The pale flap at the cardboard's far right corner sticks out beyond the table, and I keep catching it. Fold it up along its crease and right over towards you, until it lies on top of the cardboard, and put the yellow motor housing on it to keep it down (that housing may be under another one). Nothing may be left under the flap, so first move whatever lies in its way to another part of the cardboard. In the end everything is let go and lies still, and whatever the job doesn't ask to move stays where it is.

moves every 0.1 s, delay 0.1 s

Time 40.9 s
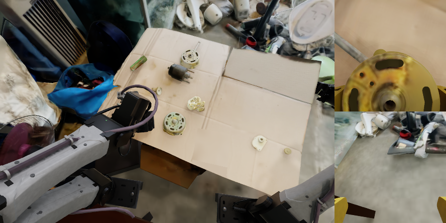C568 R636660343481549585595530503093 L462647304494588547600502510078

R492442490501494497500 L507443508503502497490
R492438484503493494500 L509427512506502495490
R489448477503492494500 L518432514506504495490
R485464472502492496500 L526444513505506496490
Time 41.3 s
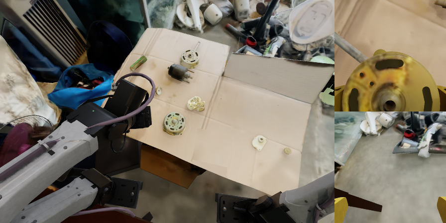C568 R633644339479553582595530505093 L462632303493589545600503509078

R487480470502493498500 L528459510503506497490
R488491468501495499500 L536476509502508498490
R487494467501495499500 L542488509502509498490
R486494466501494498500 L546493508501509499490
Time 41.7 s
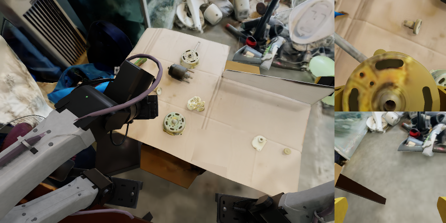C568 R627636329476555580595529509093 L473620306499588547600501499078

R491494476502495498500 L534493509502506498490
R491498476503495497500 L535490511504506497490
R488504473502495498500 L539490511504507498490
R485508468500494498500 L548491512503509498490
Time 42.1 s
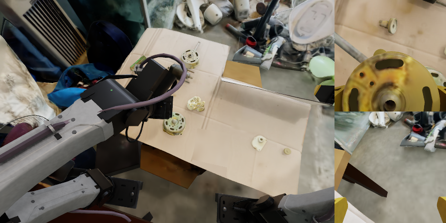C568 R624636322474556579596527512093 L482621307502589546600502492078

R490505477501495498500 L536492510503506498490
R490507480501495495500 L535492510503506498490
R488511479500495493500 L540491510503507498490
R487515475498495492500 L549491511503510497490
